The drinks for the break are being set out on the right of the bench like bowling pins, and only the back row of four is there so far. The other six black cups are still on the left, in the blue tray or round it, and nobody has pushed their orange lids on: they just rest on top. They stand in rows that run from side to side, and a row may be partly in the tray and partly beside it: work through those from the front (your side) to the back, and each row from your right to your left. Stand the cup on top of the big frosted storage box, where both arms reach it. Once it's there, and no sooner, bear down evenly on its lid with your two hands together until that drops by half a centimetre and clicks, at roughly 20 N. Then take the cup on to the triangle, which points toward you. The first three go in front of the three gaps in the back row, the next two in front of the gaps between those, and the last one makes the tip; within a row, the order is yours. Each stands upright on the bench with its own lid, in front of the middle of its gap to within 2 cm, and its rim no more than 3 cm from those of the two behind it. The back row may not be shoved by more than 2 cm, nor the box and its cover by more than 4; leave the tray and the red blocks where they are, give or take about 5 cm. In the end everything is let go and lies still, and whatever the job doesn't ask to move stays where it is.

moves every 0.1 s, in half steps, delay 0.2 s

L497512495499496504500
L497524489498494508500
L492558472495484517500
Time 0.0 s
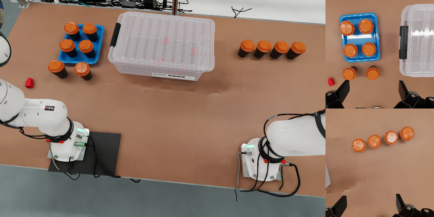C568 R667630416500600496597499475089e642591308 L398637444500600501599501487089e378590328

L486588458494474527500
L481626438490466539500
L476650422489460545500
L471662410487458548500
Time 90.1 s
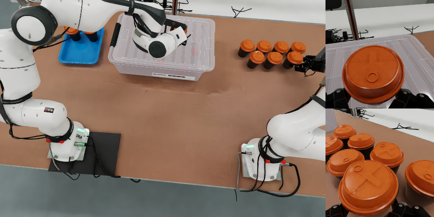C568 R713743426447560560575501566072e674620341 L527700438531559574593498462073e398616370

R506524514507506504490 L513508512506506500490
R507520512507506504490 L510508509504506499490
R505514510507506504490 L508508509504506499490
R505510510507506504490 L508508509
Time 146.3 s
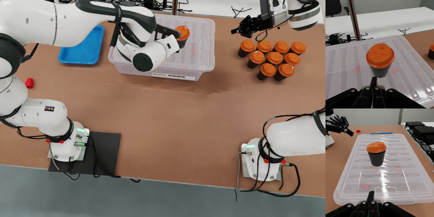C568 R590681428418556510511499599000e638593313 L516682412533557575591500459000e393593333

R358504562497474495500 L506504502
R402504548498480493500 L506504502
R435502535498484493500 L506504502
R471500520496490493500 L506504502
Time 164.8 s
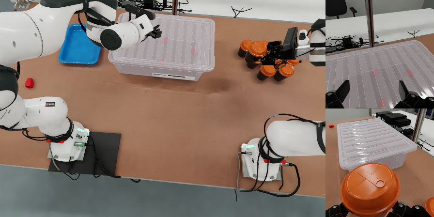C568 R630696402430559539549501587073e640588285 L490671425534558574591500459089e392590308

R663492430505528504490
R663502432504528501490
R651532441504526501490
R641556449502524501490
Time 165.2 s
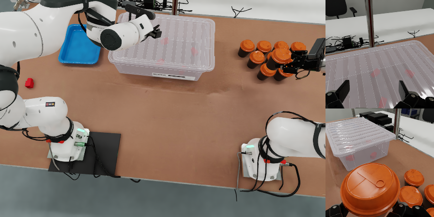C568 R657695391437558551563501577073e640588278 L490671425534558574591500459089e392590308

R616596462501518502490
R600630474499514502490
R573654493498510501490
R558666507498508501490
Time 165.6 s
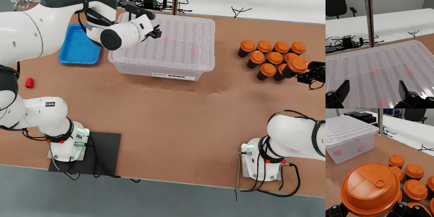C568 R676702382445557561573499568073e644589281 L490671425534558574591500459089e392590308

R542668519
R532668524
R520648529
R510626535
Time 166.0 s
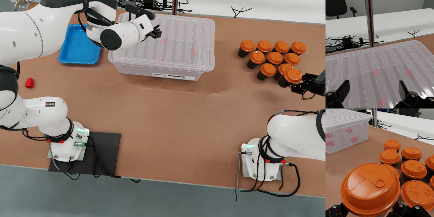C568 R682724380447557563577500564073e654591299 L490671425534558574591500459089e392590308

R506600535
R506580535
R508556530
R510542524
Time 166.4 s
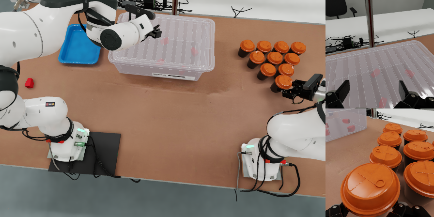C568 R682742382447558562576501565073e662598317 L490671425534558574591500459089e392590308

R511530520
R511526518
R511520518
R510516516
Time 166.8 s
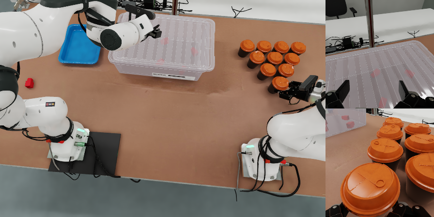C568 R681747383447558561576501565073e665602323 L490671425534558574591500459089e392590308

R510514516
R510514516
R510512516
R510514516
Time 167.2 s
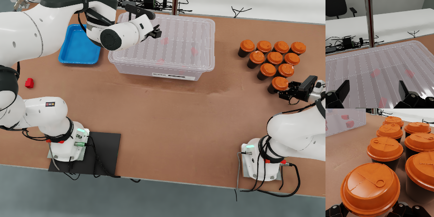C568 R682748383447558561576501565073e665602324 L490671425534558574591500459089e392590308

R509514513502500501514
R506512508500500500506
R503508505500500500516
R502506501500500500513
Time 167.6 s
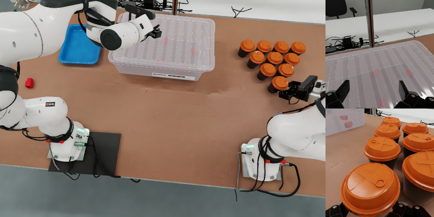C568 R683749385447557562576500565074e666603325 L490671425534558574591500459089e392590308

R505492491500500500509
R512480483
R526462468
R538444451
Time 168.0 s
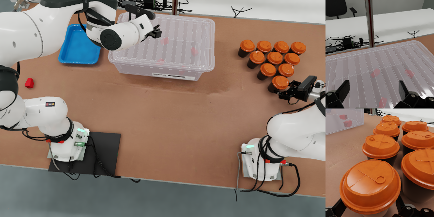C568 R683750385447557562576500565089e667604326 L490671425534558574591500459089e392590308

R543410442e484448407
R541376441
R535342448
R527320452
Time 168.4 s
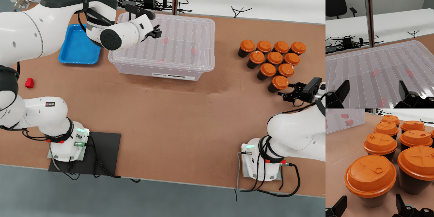C568 R687748381447558562576500566089e668604325 L490671425534558574591500459089e392590308

R513328456
R500346458
R491384462
R485418466
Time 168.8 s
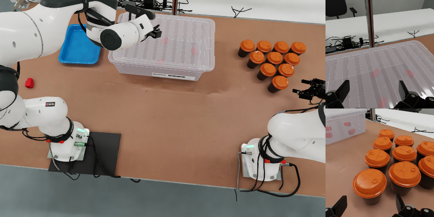C568 R696727376447558562576500566089e662595308 L490671425534558574591500459089e392590308

R482450469
R481472473
R483482474
R485484474
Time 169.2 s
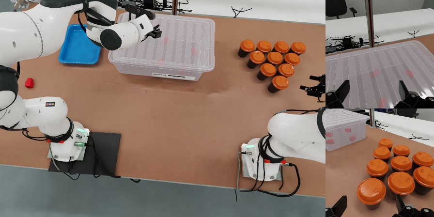C568 R697716374447557563576498565089e657591298 L490671425534558574591500459089e392590308

R487482475
R488482478
R491478483
R495478490
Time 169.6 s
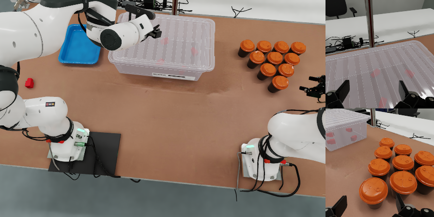C568 R696717373446557562576500565089e656591297 L490671425534558574591500459089e392590308

R497480495
R498488499
hold
R502504501
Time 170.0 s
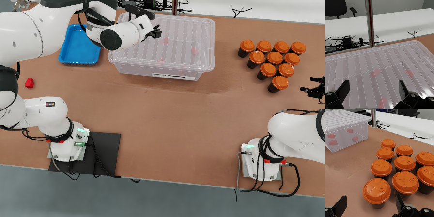C568 R695714371447557563576500565089e654590294 L490671425534558574591500459089e392590308

R504508501
R506508502
R506508502
R506508502
R504508501
R504508501
